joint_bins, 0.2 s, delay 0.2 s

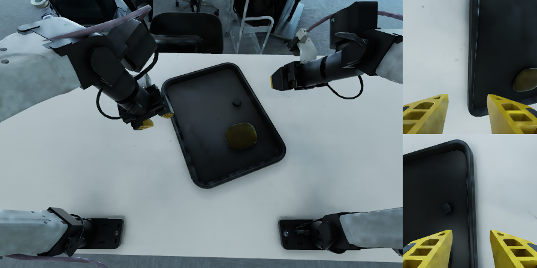R joints 3 97 72 -38 -22 -7, 401 -228 139, 41 40 -82, 32 -91 -28, 41. L joints -30 95 78 -63 11 -52, 277 114 143, 6 -24 -97, 36 -90 25, 41. Camera 60 0 548, 39 0 -92, 0 -100 0

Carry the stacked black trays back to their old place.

128 128 128 128 128 129 112 128 128 128 128 128 128 110
